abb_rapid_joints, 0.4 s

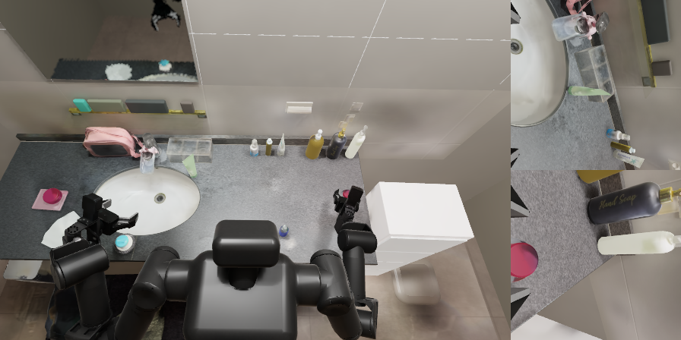R joints 19 -22 -19 -124 -42 44 -25, 428 -435 92, 80 -30 -52, -35 -94 0, 69. L joints 33 26 75 -153 24 72 -69, 255 426 298, 75 -31 -58, -39 -92 -1, 107. Camera -96 -19 1235, 48 0 -87, 3 -100 2
T_ROB_R: MoveAbsJ [19.1,-22.1,-19.4,-123.7,-41.9,43.8,-24.8], vmax, fine, tool0;
T_ROB_R: g_MoveTo 69.3;
T_ROB_L: MoveAbsJ [32.8,25.8,74.7,-153.2,24.4,72.2,-68.8], vmax, fine, tool0;
T_ROB_L: g_MoveTo 106.6;

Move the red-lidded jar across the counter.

T_ROB_R: MoveAbsJ [24.8,-18.1,-18.6,-126.4,-40.5,40.8,-27.9], vmax, fine, tool0;
T_ROB_R: g_MoveTo 70.3;
